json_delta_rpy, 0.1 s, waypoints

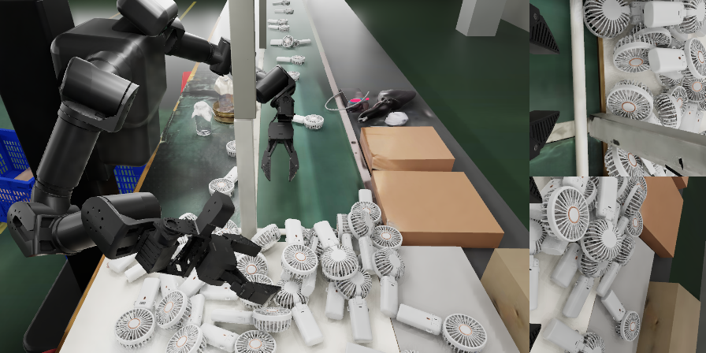R 376 -454 182, 76 30 -58, 36 -93 -1, 108. L 398 -11 114, -2 -71 -70, -100 4 0, 57. Camera 369 -1012 804, -1 83 -56, 100 1 0

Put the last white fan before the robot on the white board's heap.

{"left": {"position": {"x": -12.0, "y": 16.3, "z": -5.2}, "rotation": {"roll": 0.2, "pitch": 0.2, "yaw": -1.3}, "grip": 0.58}}
